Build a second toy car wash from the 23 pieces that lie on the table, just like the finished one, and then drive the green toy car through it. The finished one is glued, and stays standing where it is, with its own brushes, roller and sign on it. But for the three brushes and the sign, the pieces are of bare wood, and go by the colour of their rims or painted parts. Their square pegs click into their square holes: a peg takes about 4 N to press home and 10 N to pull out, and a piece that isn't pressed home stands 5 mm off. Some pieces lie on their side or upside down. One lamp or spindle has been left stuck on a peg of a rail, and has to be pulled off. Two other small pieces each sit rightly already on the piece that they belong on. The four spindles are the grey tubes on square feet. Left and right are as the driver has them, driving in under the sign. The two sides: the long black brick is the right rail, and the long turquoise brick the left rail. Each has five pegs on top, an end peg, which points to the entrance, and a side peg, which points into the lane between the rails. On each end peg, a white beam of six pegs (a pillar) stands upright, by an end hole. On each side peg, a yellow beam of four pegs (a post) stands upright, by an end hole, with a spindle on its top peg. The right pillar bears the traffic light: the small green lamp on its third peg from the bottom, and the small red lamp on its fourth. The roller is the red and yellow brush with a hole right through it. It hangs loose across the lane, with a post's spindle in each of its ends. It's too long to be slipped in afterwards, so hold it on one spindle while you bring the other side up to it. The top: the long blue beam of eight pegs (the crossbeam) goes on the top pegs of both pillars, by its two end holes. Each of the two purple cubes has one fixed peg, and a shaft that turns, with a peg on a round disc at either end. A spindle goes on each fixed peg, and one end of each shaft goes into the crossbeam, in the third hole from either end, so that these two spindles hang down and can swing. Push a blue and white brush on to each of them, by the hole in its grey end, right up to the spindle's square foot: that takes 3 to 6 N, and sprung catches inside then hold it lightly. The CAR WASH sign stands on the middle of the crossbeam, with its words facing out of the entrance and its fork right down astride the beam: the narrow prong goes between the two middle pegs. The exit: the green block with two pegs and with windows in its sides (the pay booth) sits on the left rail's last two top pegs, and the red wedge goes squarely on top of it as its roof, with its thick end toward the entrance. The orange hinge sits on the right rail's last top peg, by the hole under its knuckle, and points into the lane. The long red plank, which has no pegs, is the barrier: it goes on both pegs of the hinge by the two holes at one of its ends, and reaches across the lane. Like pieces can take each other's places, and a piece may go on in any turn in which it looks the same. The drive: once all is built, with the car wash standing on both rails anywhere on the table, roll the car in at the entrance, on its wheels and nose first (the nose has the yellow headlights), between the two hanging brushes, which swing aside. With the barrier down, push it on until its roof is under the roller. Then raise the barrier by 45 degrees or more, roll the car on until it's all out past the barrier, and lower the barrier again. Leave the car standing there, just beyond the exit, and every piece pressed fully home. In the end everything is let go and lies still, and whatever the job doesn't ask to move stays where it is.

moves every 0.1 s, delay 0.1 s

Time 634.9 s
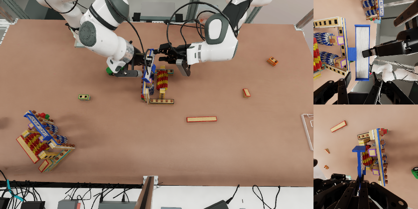C571 R490664360546585526412541523007e383572429 L498660372412541522458409501062e613567439

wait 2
R496500502499497505493 L513502496502500498500
R492501503498495510493 L528504493503499496500
R492500503498495511493 L531504493503499496500
R495500502499496512493 L536504485502498496500
R498501502499496513493 L536505481502498495500
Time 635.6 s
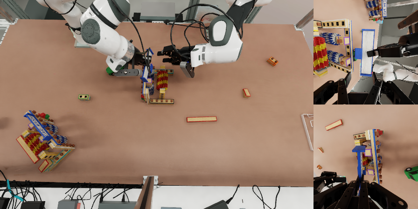C571 R486665361537589526407534516007e384572430 L505662369413544523454411498062e614567439

R499503502499496514493 L537506476503498494500
R502503499500497511493 L528504480502499496500
R503505498500497511493 L528504480503499496500
R502508496500497512493 L530504479503499496500
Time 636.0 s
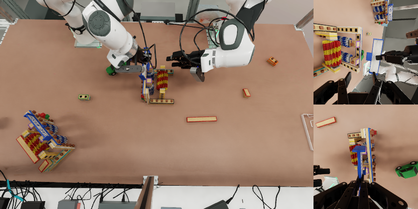C571 R483664364526593526403524511007e385572430 L517664364416548523449414495062e616566439

R502511495500496514493 L534505477503499495500
R505510494500497511493 L526503479502499497500
R507511494500497511493 L528504479502499497495
R506512493500497512493 L529505480503499496495
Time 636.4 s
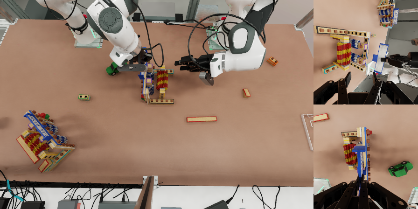C571 R481666365514595526401513505007e387574428 L527666359418552523445417491062e618566438

R505514493499497514493 L534507478503499495495
R507512493500498511493 L527505480503499497500
R509513493500499508493 L528505480503499497500
R509515492500500505493 L530507480503499496500
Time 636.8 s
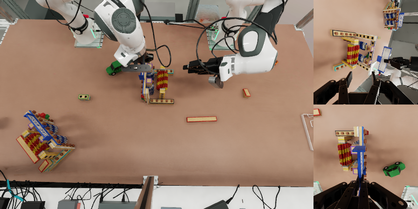C571 R480669365503596526400503501007e390576426 L538668355421556523440421488057e620566437

R507517491500501504493 L535509478503499496500
R507515492500502503493 L527508480503499497500
R508511492500502503493 L528509480503499497500
R508508492499502502493 L530510480503499497500
